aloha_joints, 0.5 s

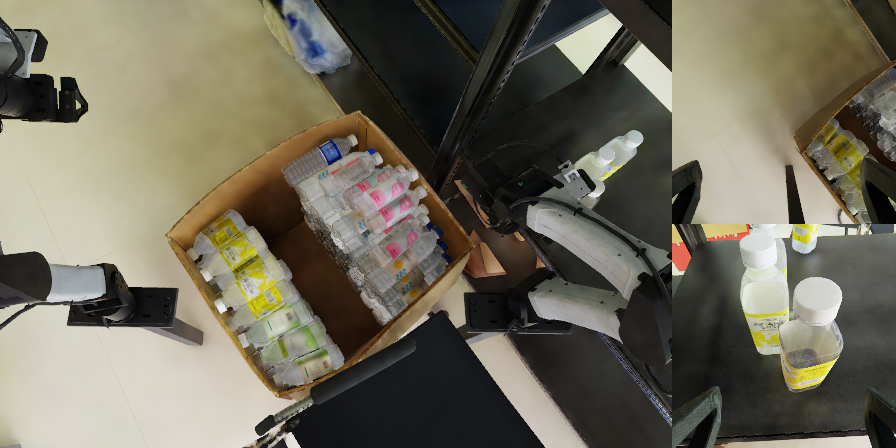R joints 33 66 38 -69 58 97, 194 -446 145, 41 -75 -52, -87 -48 0, 89. L joints 12 77 98 -85 6 10, 273 440 309, 45 -1 -89, 0 -100 1, 98. Camera -165 -24 969, 34 0 -94, 1 -100 1
[0.204, 1.349, 1.718, -1.484, 0.100, 0.183, 1.00, 0.573, 1.148, 0.671, -1.207, 1.015, 1.696, 0.91]

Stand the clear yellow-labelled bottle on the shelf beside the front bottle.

done
